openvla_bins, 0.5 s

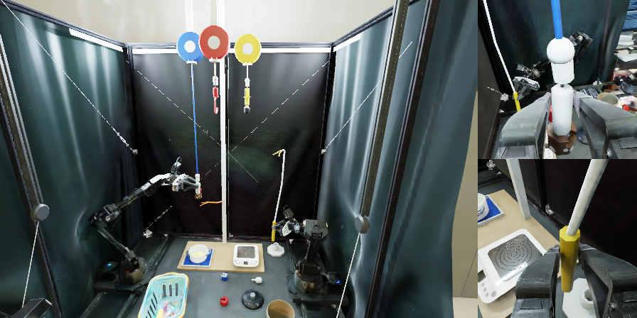R 220 421 1435, -76 7 65, 62 -22 75, 18. L -219 142 1227, 98 10 -17, -19 27 -94, 21. Camera 1026, 1 -96 -28

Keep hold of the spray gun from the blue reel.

160 130 143 128 157 135 0 128 128 128 128 128 128 0
